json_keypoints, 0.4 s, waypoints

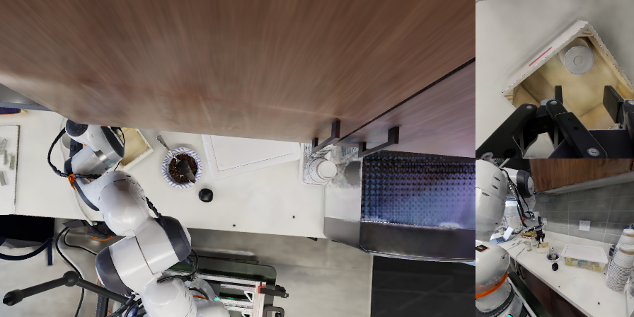R 514 357 99, 0 -3 -100, 100 9 0, 44. Camera 350 -92 1560, 11 1 -99, 13 -99 1
{"arm": {"points": [514.5, 360.4, 219.1, 482.5, 354.0, 99.2, 546.3, 359.6, 99.0]}}

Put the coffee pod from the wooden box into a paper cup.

{"arm": {"points": [514.6, 367.7, 186.0, 482.4, 364.4, 66.0, 546.5, 370.2, 65.9]}}
